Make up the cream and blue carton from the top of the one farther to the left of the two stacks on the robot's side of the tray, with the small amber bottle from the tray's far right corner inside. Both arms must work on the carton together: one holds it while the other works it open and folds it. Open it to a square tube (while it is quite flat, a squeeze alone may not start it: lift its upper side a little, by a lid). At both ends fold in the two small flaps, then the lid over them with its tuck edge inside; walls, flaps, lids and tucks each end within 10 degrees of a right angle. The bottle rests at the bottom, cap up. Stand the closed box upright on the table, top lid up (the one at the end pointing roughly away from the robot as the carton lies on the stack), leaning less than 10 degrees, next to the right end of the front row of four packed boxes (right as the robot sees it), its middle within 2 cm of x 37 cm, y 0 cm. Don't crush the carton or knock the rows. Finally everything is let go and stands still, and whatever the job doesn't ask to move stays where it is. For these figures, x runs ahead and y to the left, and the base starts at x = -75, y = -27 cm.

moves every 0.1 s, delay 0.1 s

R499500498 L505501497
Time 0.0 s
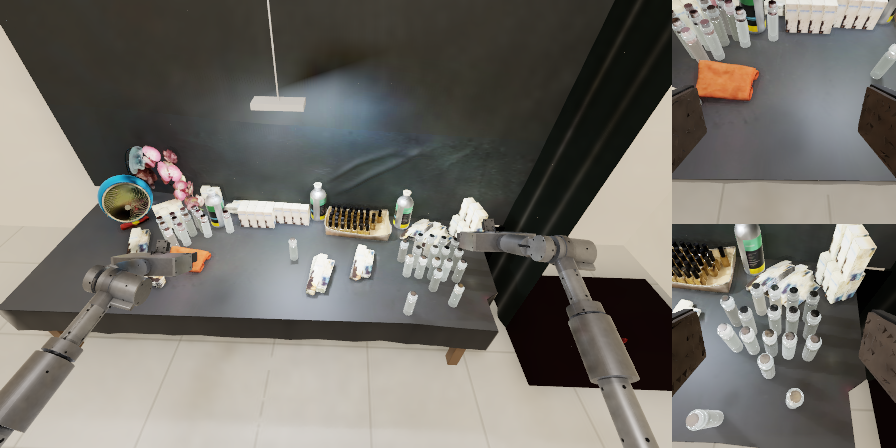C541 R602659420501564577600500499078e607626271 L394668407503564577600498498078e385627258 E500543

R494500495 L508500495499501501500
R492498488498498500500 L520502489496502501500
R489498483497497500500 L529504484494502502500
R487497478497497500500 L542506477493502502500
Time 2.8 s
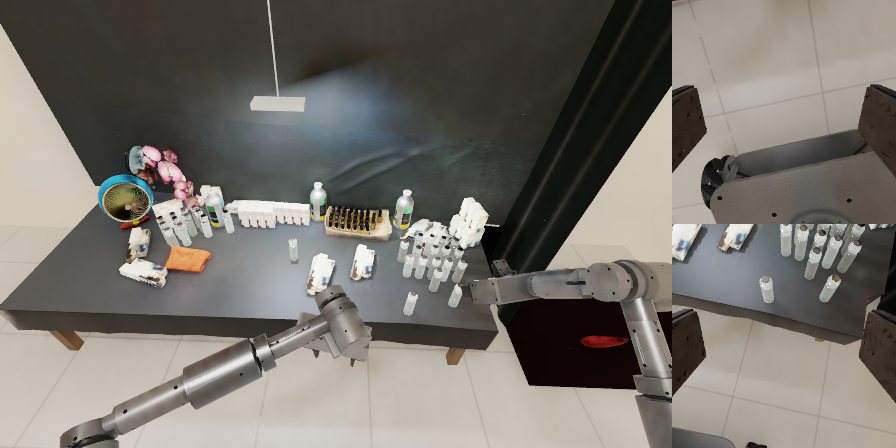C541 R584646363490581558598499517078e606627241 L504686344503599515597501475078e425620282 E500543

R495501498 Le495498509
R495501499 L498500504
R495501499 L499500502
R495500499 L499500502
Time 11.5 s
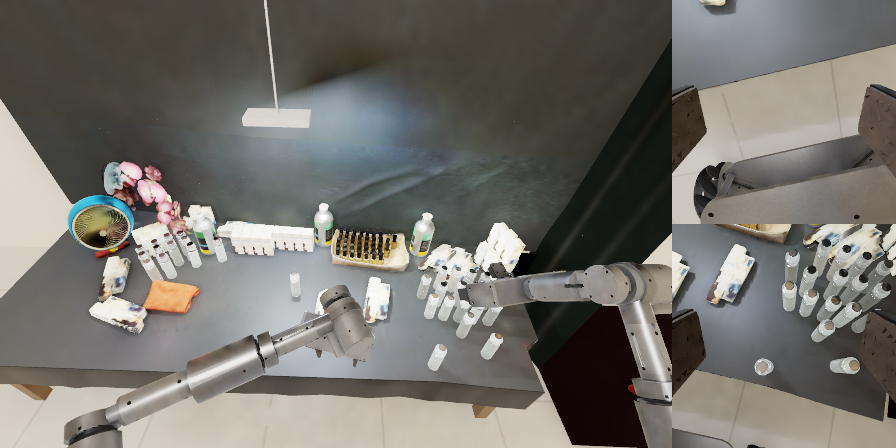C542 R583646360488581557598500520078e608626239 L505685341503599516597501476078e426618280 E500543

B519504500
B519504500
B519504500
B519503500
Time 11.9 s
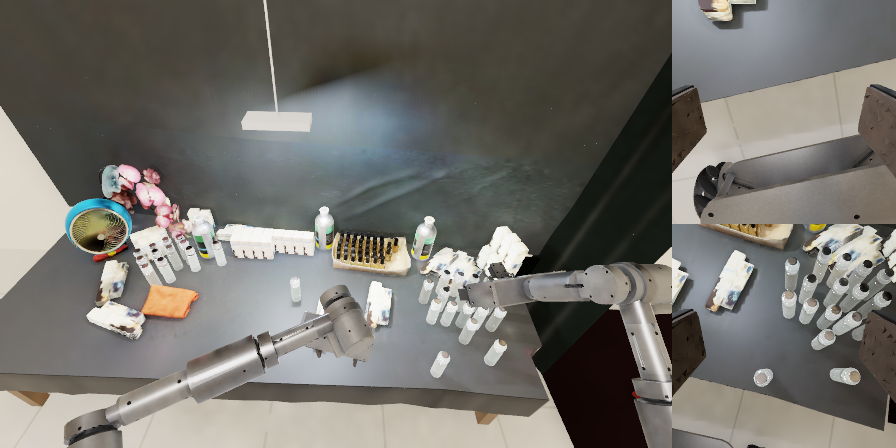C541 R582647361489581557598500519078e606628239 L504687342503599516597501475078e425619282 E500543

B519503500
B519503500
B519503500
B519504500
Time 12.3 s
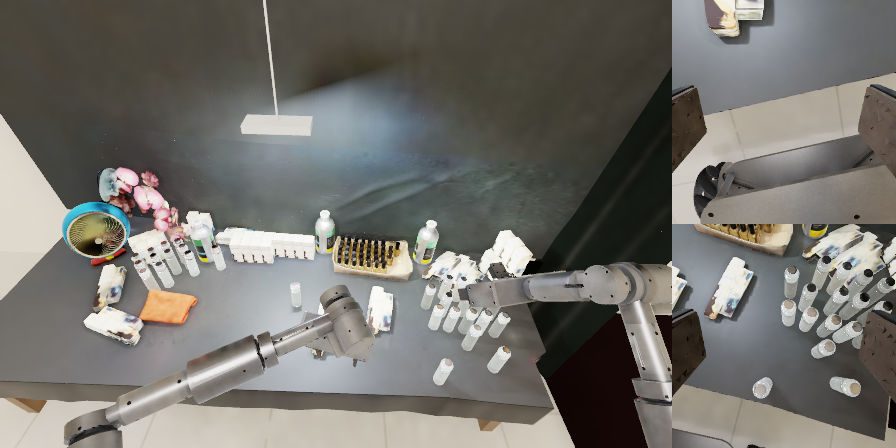C541 R580647360489581557598500519078e604628239 L502687342503599516597501475078e423619282 E500543

B518504500
B518504500
B518503500
B519503500
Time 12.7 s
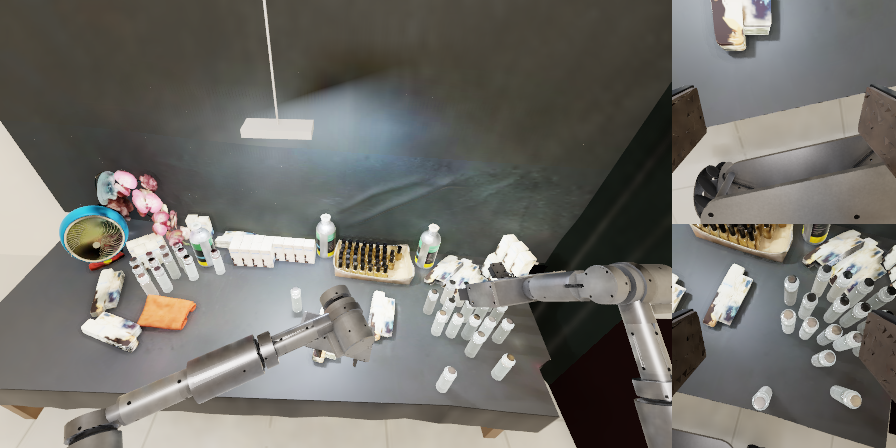C542 R583648363489581557598500518078e607629241 L505688345503599516597501475078e426621285 E500543

B519503500
B519504500
B519504500
B519504500
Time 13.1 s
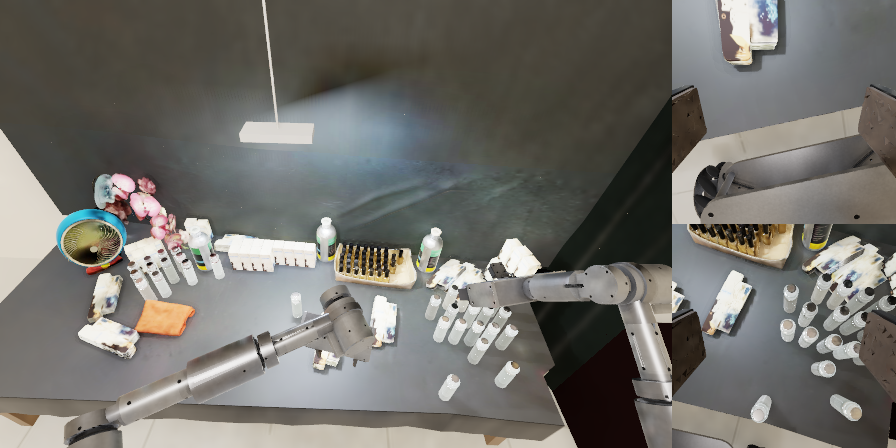C541 R582646360489581557598500519078e607627239 L504686341503599516597501476078e426618280 E500543

B519503500
B519503500
B519503500
B518503500
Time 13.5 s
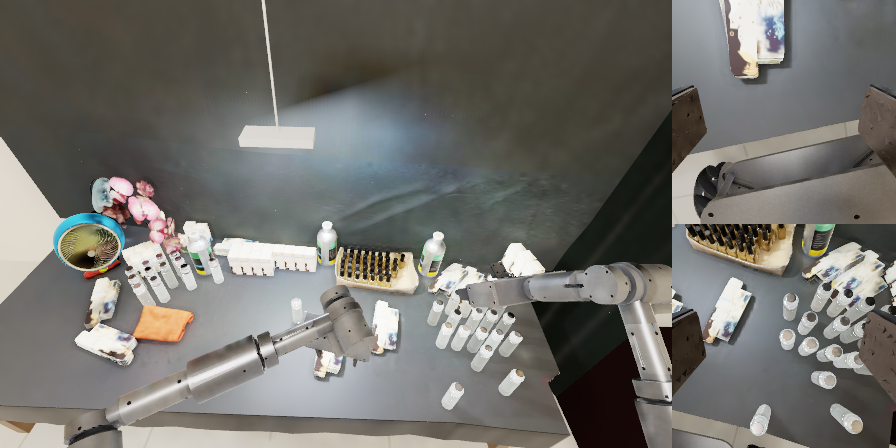C542 R581647357489581557598500519078e605628236 L502686339503599516597501476078e424619278 E500543

B518504500
B518504500
B519504500
B519503500
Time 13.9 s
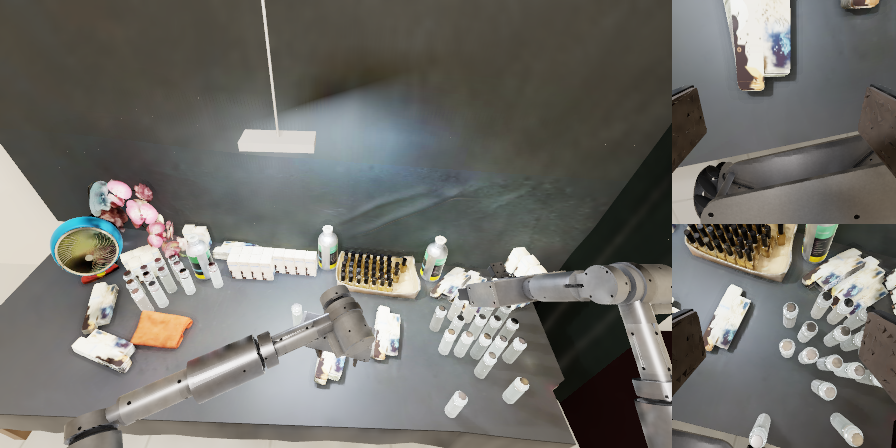C541 R583643363488581557598500520078e609623242 L505682344503599516597501477078e427615282 E500543

B519503500
B519503500
B519503500
B519504500
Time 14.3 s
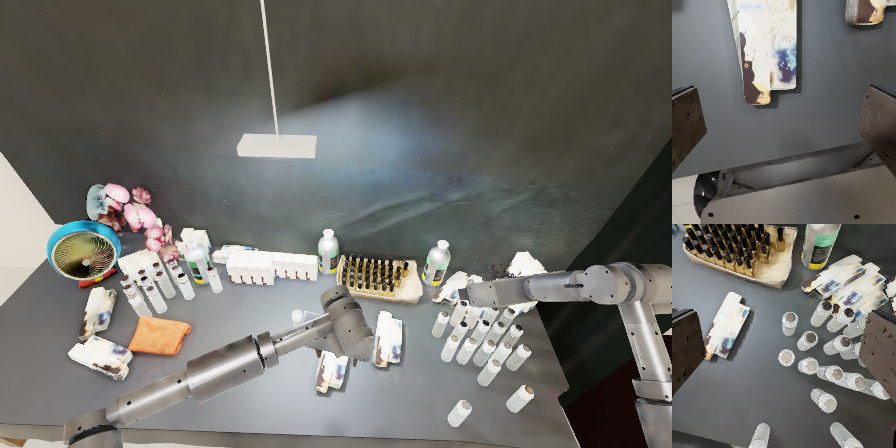C542 R584648362488581557598500521078e611628240 L506687342503599516597501477078e428620280 E500543

B519504500
B519504500
B519503500
B519503500
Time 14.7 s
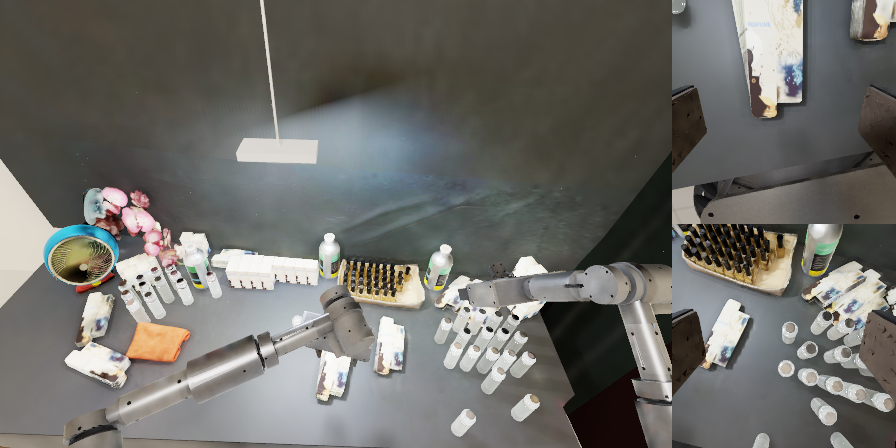C542 R582645366488581557598500520078e607626244 L504684346503599516597501476078e426617285 E500543

B518503500
B518504500
B518504500
B519504500
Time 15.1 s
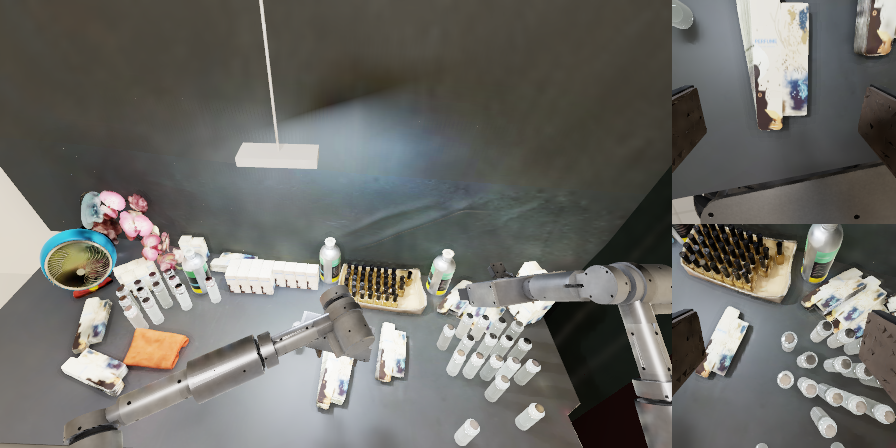C542 R584645359489581557598500519078e607626237 L505685340503599516597501475078e426617280 E500543

B519503500
B514502500
B509502500
hold
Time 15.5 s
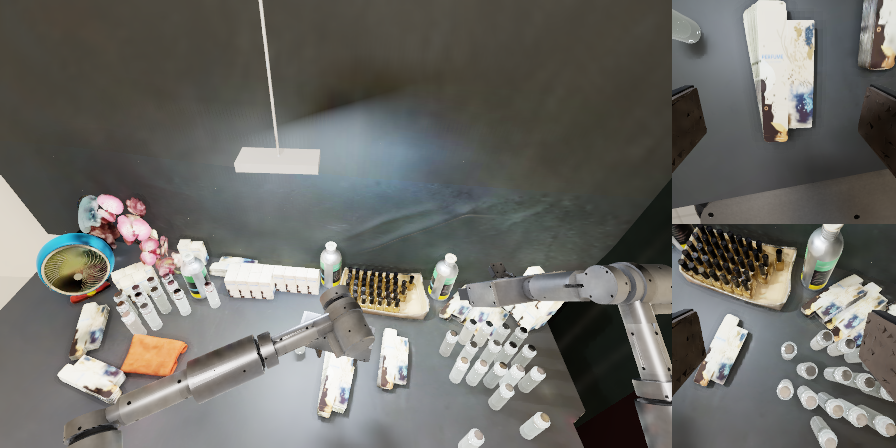C542 R583648360489581557598500519078e607628238 L504687342503599516597501475078e425620281 E500543

hold
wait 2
L500511500
L501521499501499500500
L501532499
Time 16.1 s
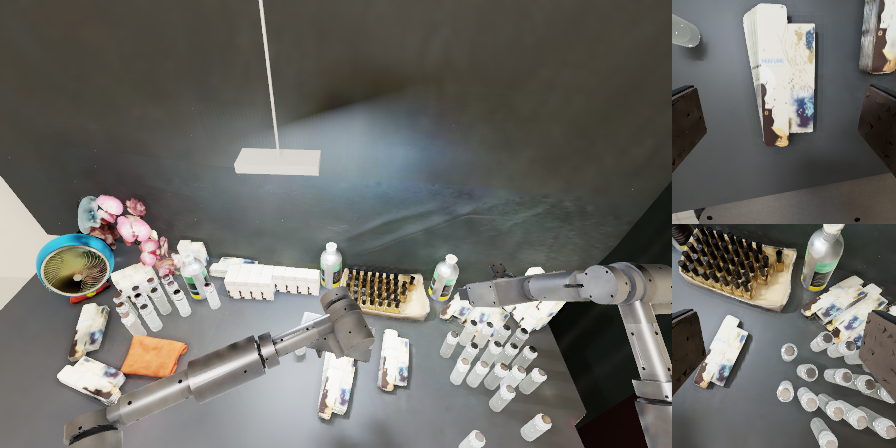C542 R583648360489581557598500519078e607628238 L505691342503599516597501476078e425620282 E500543

L502540499501499501500e497497510
L501542499e499495513
L500541502502500502500
L502535500
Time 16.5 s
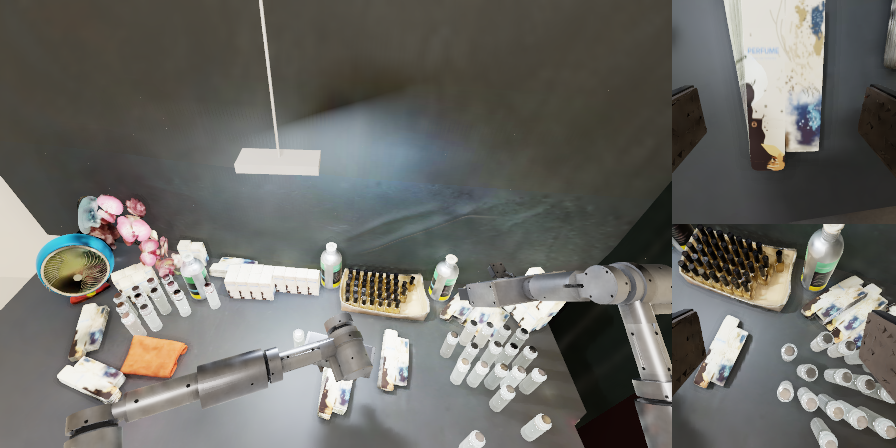C542 R583648360489581557598500519078e607628238 L504709341501598518597503477078e426619283 E500543

L503528499
L502520500e504495509
L501515500501500501500e502495511
L500508501
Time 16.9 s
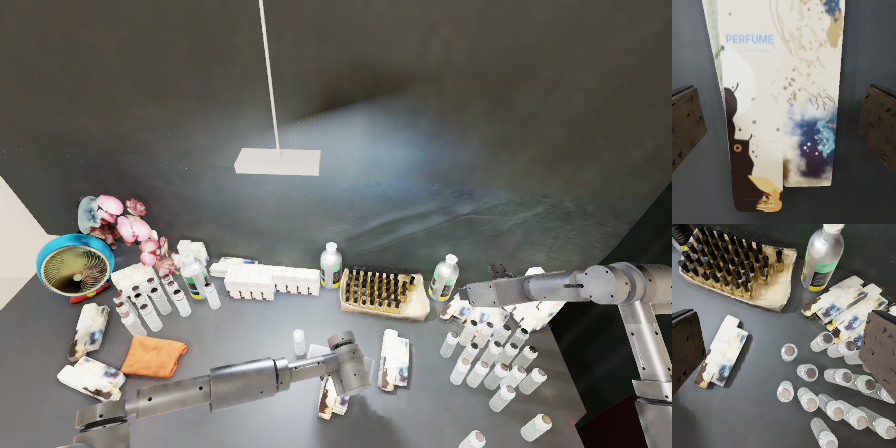C542 R583648360489581557598500519078e607628238 L506717340500598518597504477078e428618284 E500543

L500504501
L500502500
hold
Le499499504
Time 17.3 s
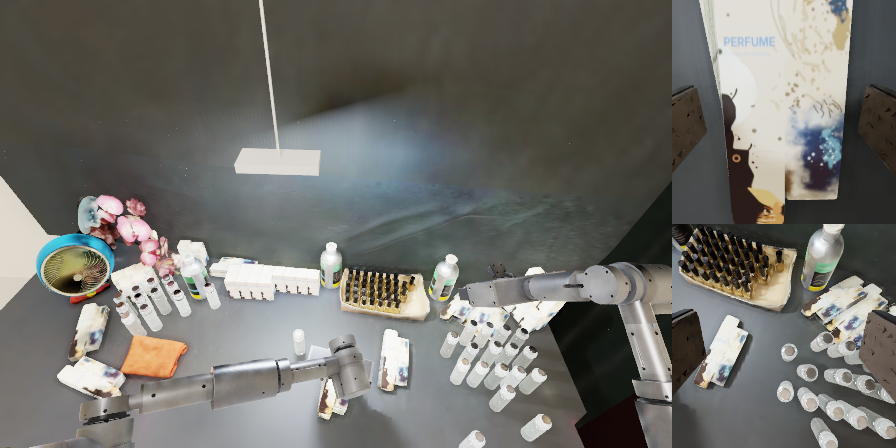C542 R583648360489581557598500519078e607628238 L506718341500598519597505477078e429617286 E500543

Le499499505
hold
hold
hold
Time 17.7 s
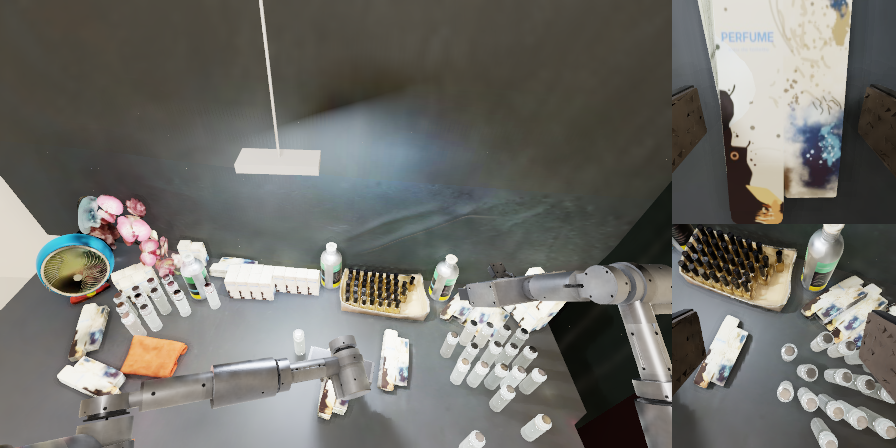C542 R583648360489581557598500519078e607628238 L506719340500598519597505477078e429616286 E500543

hold
L500504501499499500500
L500507502
L500508502
L500508502499499500500
L500505501e501495510
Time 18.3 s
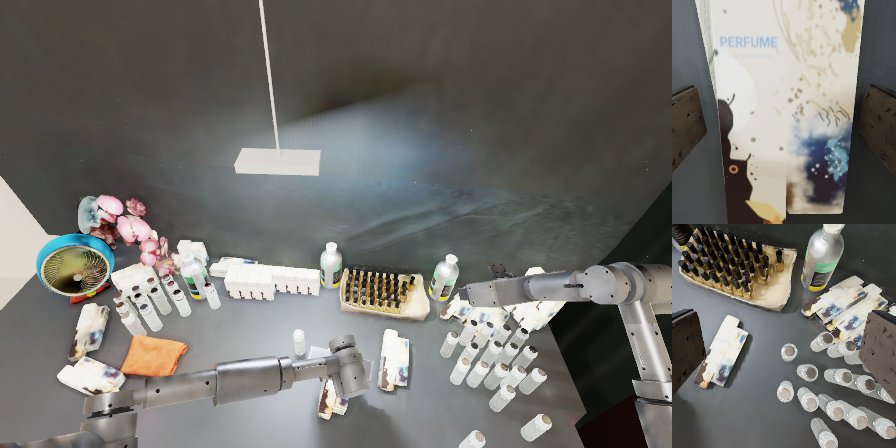C542 R583648360489581557598500519078e607628238 L505722341499598518598505478078e430615288 E500543

L501502501e498495511
L501501502500501500488
L500501501500500500488
L500501500500500500495
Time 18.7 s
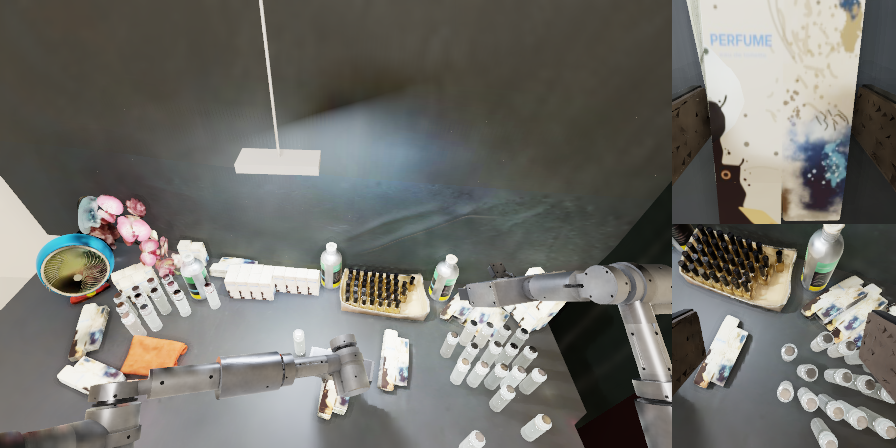C542 R583648360489581557598500519078e607628238 L506722341500599517598504478068e430614290 E500543

hold
hold
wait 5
R498498500499499499500 L500484500
R496496499 L500468500
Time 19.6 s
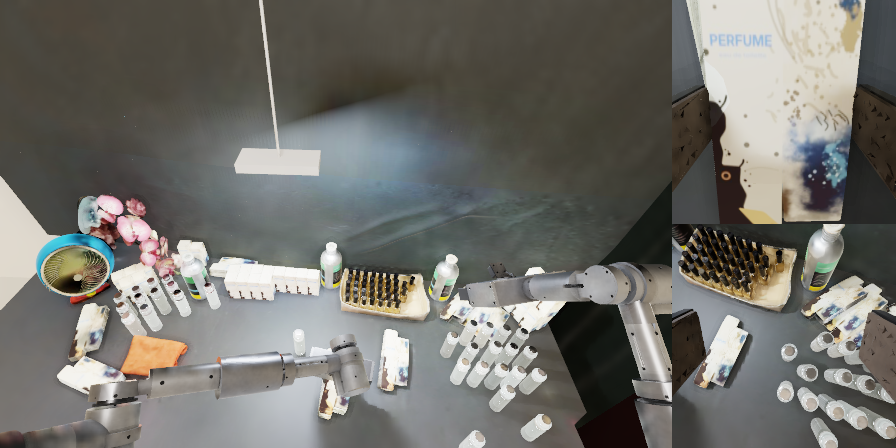C542 R582647360489582557598500519078e607629239 L506720341500599517597504478068e429614290 E500543

R492490499498498499494 L499477501502501499500
R489487497496496499494 L498491502503502498500
R484483498495496498490 L499491500507504495500e473507501
R481481497495496498492 L500485501511506493500e464509499
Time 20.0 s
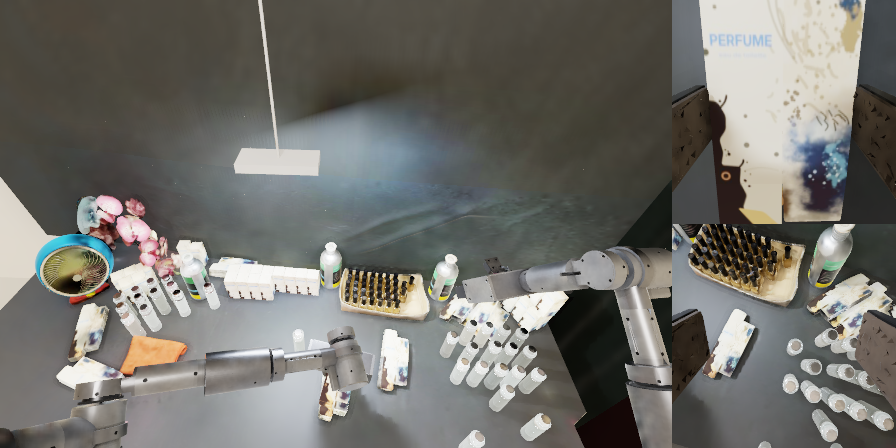C542 R578643358488585551597499523069e605629248 L507711342505597523597501475067e420617290 E500543

R478480498495495498490 L498481503515509492500
R477481498495495498492 L500477503518511490500
R476483499495495498490 L501476503518512489500
R475484498495495498492 L501476504518511489500
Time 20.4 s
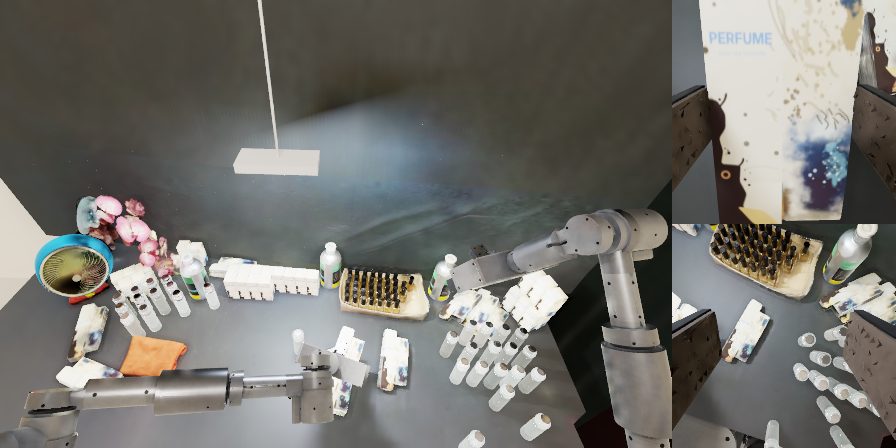C542 R569635357487589544595499530057e601628262 L509700344524587544591495460067e403620288 E500543

R474487499495495498489 L502476506519511488500
R473489499495495498491 L503476507519512488500
R472492499494495498490 L504476508519512489500
R471494499494495498492 L506476508520511489500e475503481
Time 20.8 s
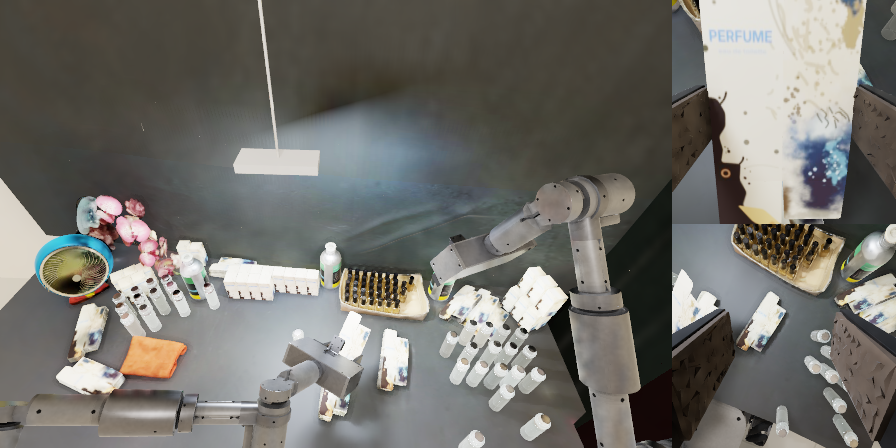C542 R558630357487593535593499537044e595625274 L511689348547565560582493443067e388621283 E500543

R473497500495496498490 L506477509520511489500e480505478
R475499500496496498492 L507478509519512489500
R477501500496496498492 L507479511519512489500
R479503501496496499494 L508479511520512490500
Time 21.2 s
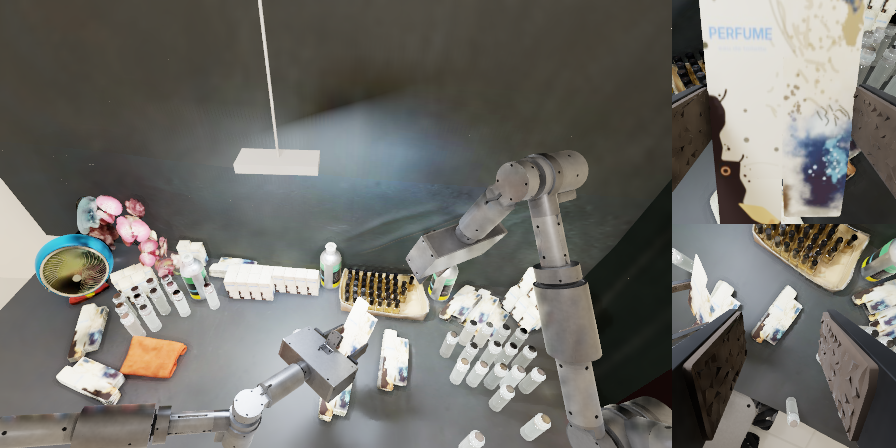C542 R547630357488595527590499543033e589622282 L515677352567536565570497429067e382621281 E500543

R482504501496497499494 L510479512521512490500
R484504501497497499495 L512477514521513490500
R487504501498498499494 L513476514521513490500
R489505500498498499500 L513476515521512489500
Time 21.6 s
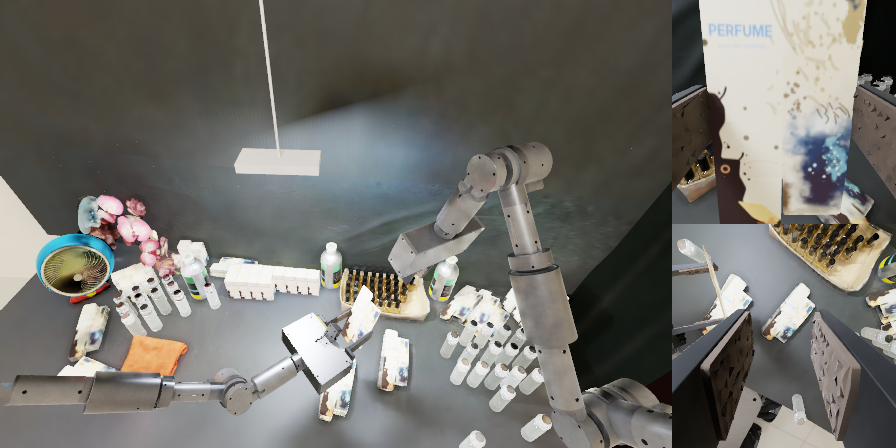C542 R540632357488597522589500546026e585620286 L519669357581506558558507419067e384616293 E500543

R491504500498498499500 L512481512518510491500
R492503501 L512484509515509493500
R494503501499499500500 L508490505509506495500
R495503500 L506493503506503497500
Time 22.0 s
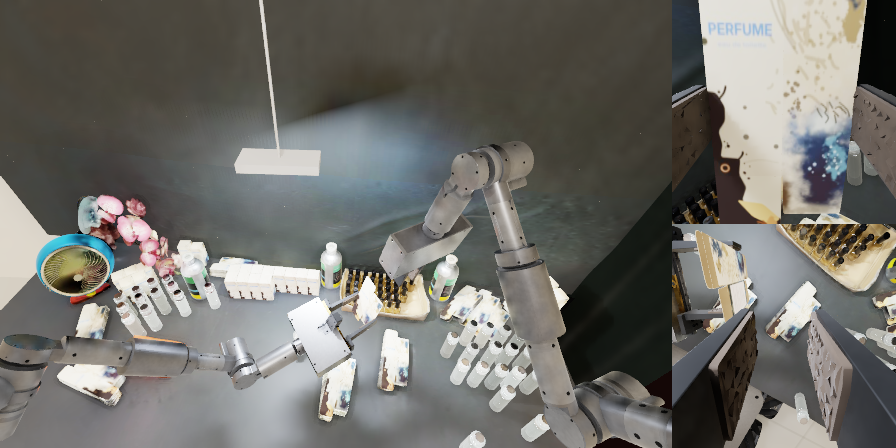C542 R537633357489597520588500548024e583619287 L522663361587485547549519415067e395610305 E500543

R496502500499499500500 L503497502503502498500
R498501500 L501499501e510490513
R499501500
hold
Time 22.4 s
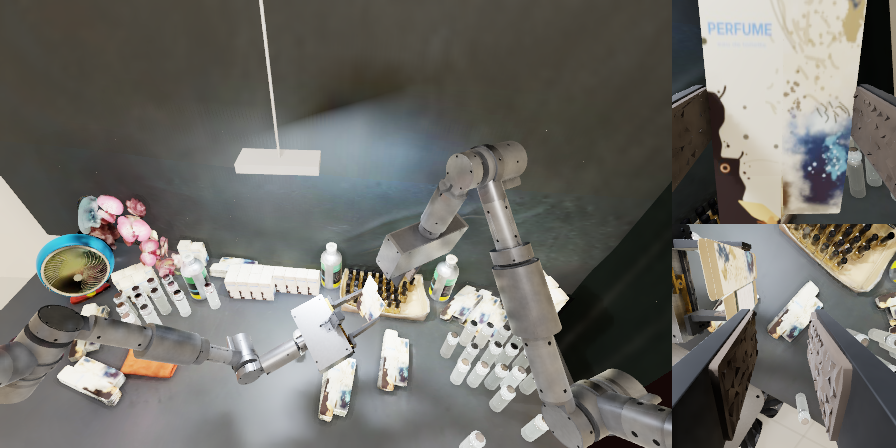C542 R536633357489598519587501549024e583619287 L523662361587483545548520415067e401606310 E500543

Le497502499
Le496503497
Le496503497
Le496503498
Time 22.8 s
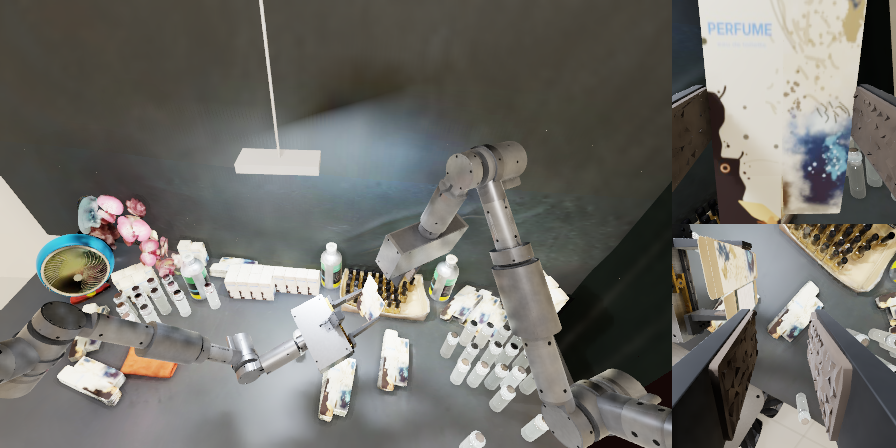C542 R536633357489598519587501549024e582619287 L523662361587482545548520415067e402605311 E500543

Le496503497
Le496503497
Le496503497
Le496503497
R486500501500500499495
R471500502500499499495
R467504503500498500493
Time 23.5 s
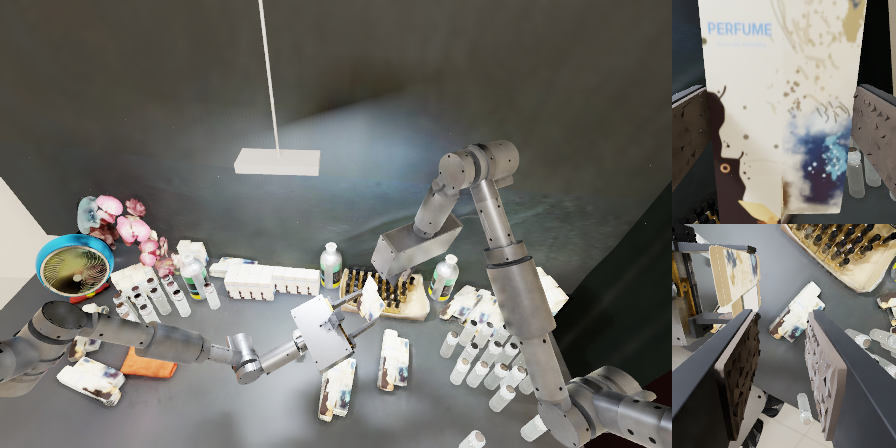C542 R530634357489598518587500549021e580618288 L524662361587482545548520415067e402605311 E500543

R469509504500499500494
R482509503500500500495
R494507501
R499508501500500500495
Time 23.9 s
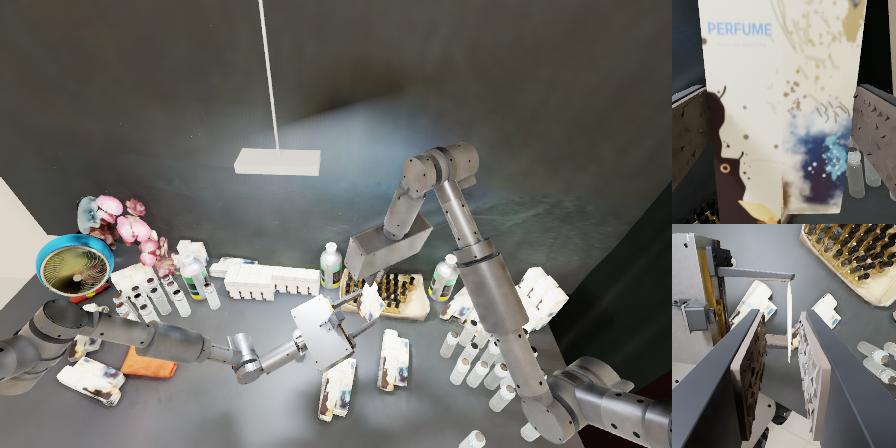C542 R522637358489598518586500551015e575617288 L523662361587482545548520415067e402605312 E500543

R499509501
R500505501500500500495
R500502500500500500495
R500501500500500500495
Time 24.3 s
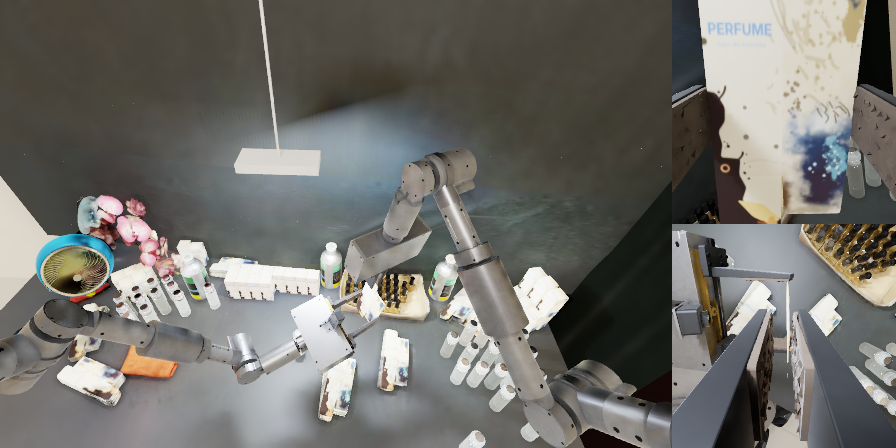C542 R522639359489598518586501550006e576617288 L523662361587482545548520415067e402605312 E500543

R500500500500500500495
R500500501
hold
hold
R500501500500500500506
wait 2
R500500499500503500500
R499500499499507501500
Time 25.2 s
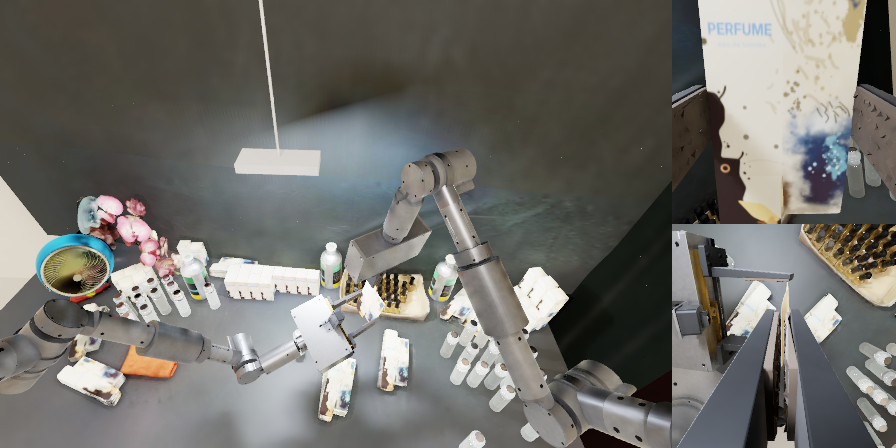C542 R522639359489598518587500549001e575617287 L523662361588483545548520415067e402604312 E500543

R499501499499510502500
R498501499499511502500
R498501499499512502500
R498500499499513503500e498501499
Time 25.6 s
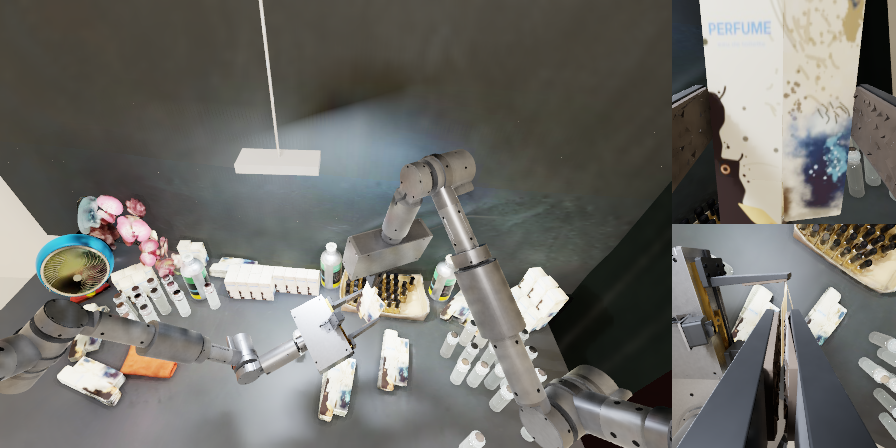C542 R522639359490598519594503534001e573617286 L523662361588483545548520415067e403604312 E500543

R498501498498514503500e499501499 L500500500500500500495
R499501498498514502500 Le502497504
R499501498499514502500 L500501500500500500494e502496504
R498501498499514503500
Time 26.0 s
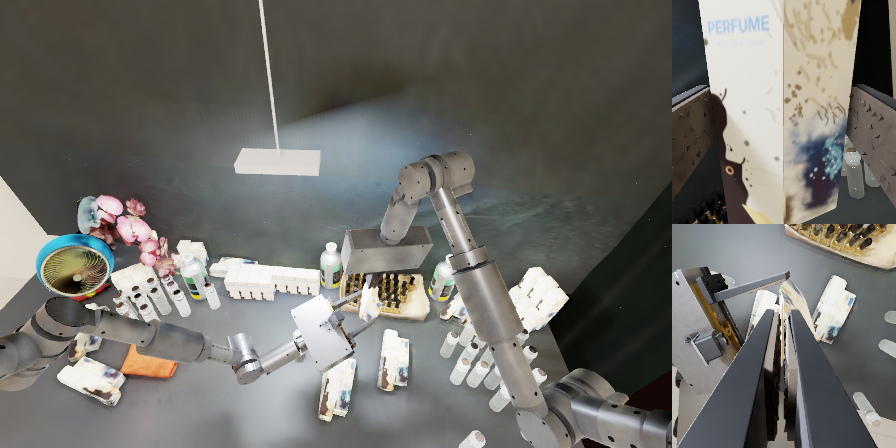C542 R521639358490598519599507515001e572617285 L523662361587482545548520415063e403604312 E500543

R499501498498514503500 L500500500500500501494
R499501498498515503500e501501500 L500500500500500500495
R499501498498514502500e503501502 L500501501500500500493
R500501498499513502500 L500501500500500500495
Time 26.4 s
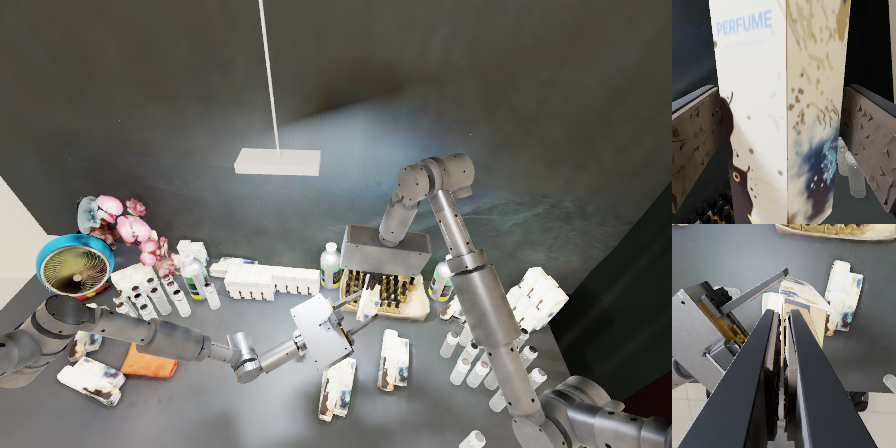C542 R520639357489598519599513491001e569617282 L523662361587482545548520415054e403603313 E500543

R499500498499512502500 L500501500500500500494
R499501498499511502500 L500501500500500500495
R499501499499506501500e504501502
Re506501504
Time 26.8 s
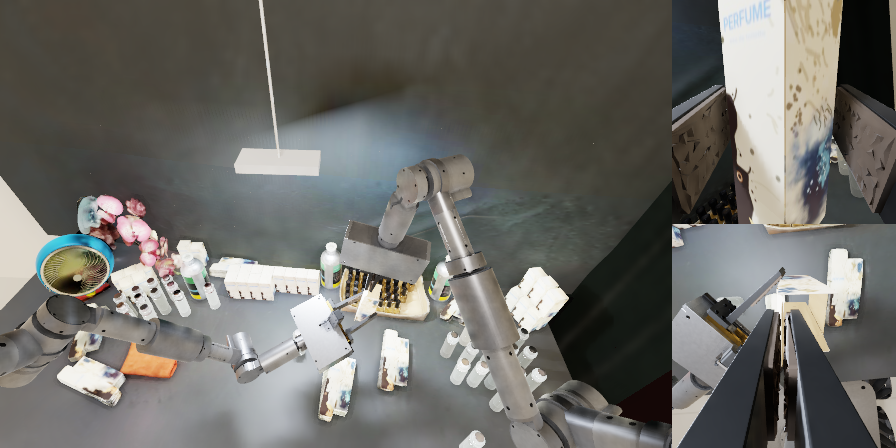C542 R520639357490598519596515476001e569617282 L523662361587483545548520415049e403603313 E500543

L500500500500500500509
L500500500500500500509
hold
hold
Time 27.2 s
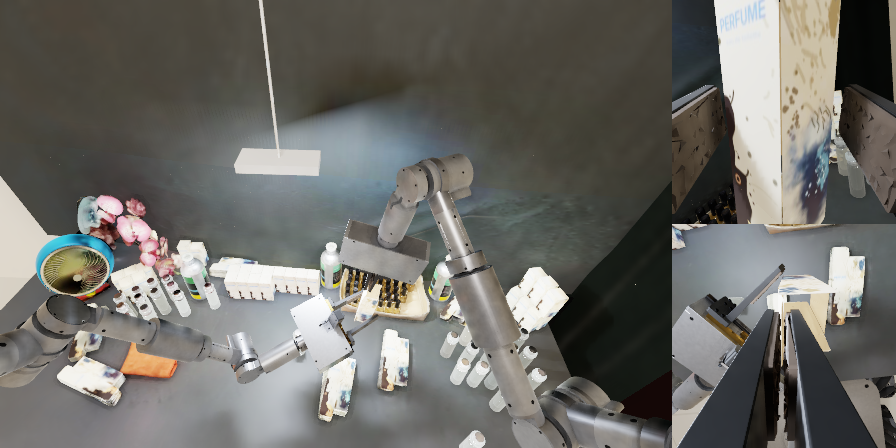C542 R520639357490598519596515476001e570617283 L523662361587483545548520415057e403603313 E500543

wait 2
R500501499501494499500 L500501500499499501500
R500501498501488498500 L500501500498499503500
R500501498502485498500 L500501500498499503500
R500501498502483497500 L500501501498499503500
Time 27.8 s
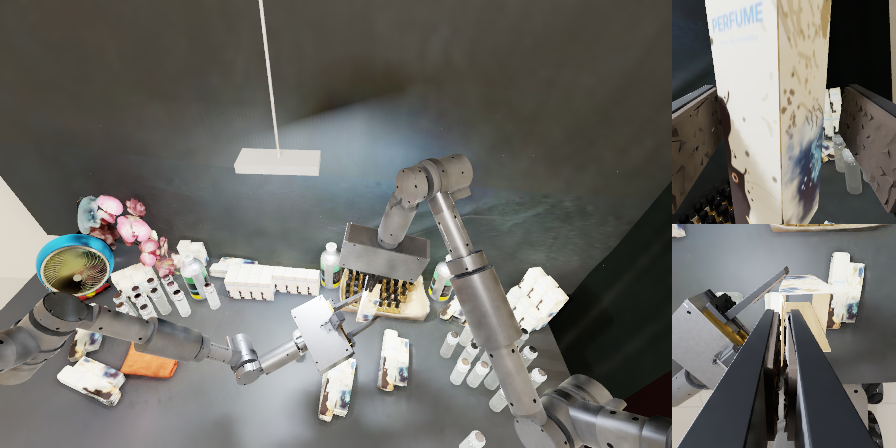C542 R520639356489598519599513491001e572618284 L523662361588486546548520415057e401602314 E500543

R501501497502482496500e516501511 L500501500498499504500e494492508
R501501497502481496500e517501512 L500500500498499504500e493491509
R502501498502481497500 L499500501498499504495
R501501498502481497500 L499501500498499504495
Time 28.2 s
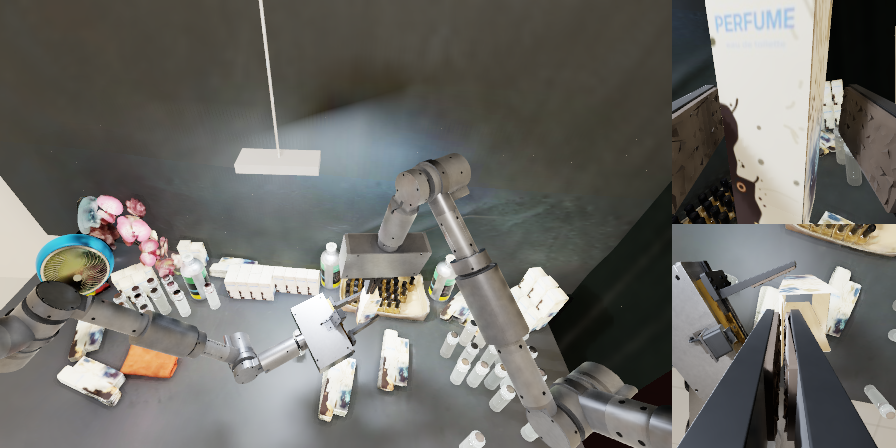C542 R520639355489598519598507519001e578618287 L524662361588492548548520415055e399599317 E500543

R501501498502482496500 L500501501498499504493
R502502497502482496500 L500501500498499504494
R502501498502484497500 L500500500498500503492
R501501498501486498500 L500500500498500503493
